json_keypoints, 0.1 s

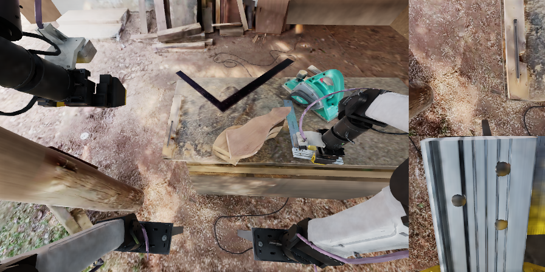R 276 -361 50, -5 3 -100, 99 -12 -6, 36. L 274 270 309, 48 -1 -88, 1 -100 2, 94. Camera 40 9 545, 52 5 -85, 5 -100 -3
{"right": {"points": [282.4, -364.1, 169.8, 248.1, -357.2, 51.6, 303.9, -363.8, 48.4]}, "left": {"points": [216.4, 271.7, 414.0, 274.9, 213.0, 310.0, 274.0, 327.4, 307.9]}}

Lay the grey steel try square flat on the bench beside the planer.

{"right": {"points": [286.4, -365.3, 165.1, 274.7, -363.8, 45.3, 294.5, -366.0, 45.0]}, "left": {"points": [216.3, 271.7, 414.0, 274.8, 213.0, 310.1, 274.0, 327.4, 308.0]}}
